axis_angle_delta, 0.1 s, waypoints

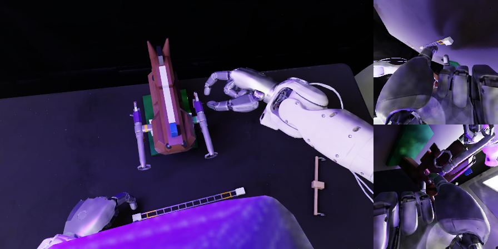R 542 -93 141, 0 82 -57, -100 -3 -5, 20, tips -47 -77 193, -44 -107 197, -27 -77 97, -7 -80 92, 12 -87 82. L 303 121 44, 6 -59 -81, 99 13 -2, 27, tips -47 74 189, -45 113 194, -27 81 96, -7 82 90, 12 88 79. Camera 173 13 798, 42 -6 -91, -13 -99 0

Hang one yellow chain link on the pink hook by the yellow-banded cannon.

right position: 0.0 0.0 0.0; rotation: -0.84 0.54 0.00 0.3; gripper: 2.2; thumb: 0.0 -0.1 0.0; index: 0.0 0.1 0.0
left position: 0.0 0.2 -0.2; rotation: 0.72 -0.61 -0.32 1.5; gripper: 2.9; thumb: 0.0 0.1 0.0; index: 0.0 -0.1 0.0; middle: 0.0 0.0 0.0
